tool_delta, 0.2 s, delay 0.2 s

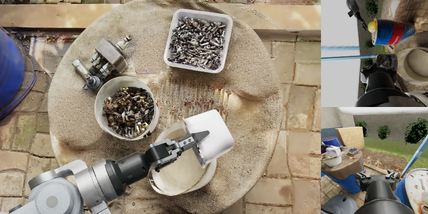R 461 667 -4, -29 57 77, 93 -2 36, 102. L -36 685 101, 88 23 42, -21 97 -10, 5. Camera 881, -17 96 22, 99 17 0

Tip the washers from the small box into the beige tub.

L501502489511500499495
